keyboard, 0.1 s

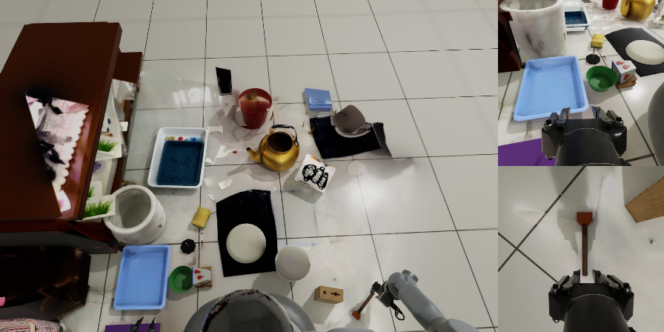R 570 1496 149, 0 100 0, -71 0 71, 24. L -417 1398 46, 6 73 68, 100 0 -9, 45. Camera 1542, 0 88 48, 100 0 0

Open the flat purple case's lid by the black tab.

R> x1 L> a5 f1 s11 x1
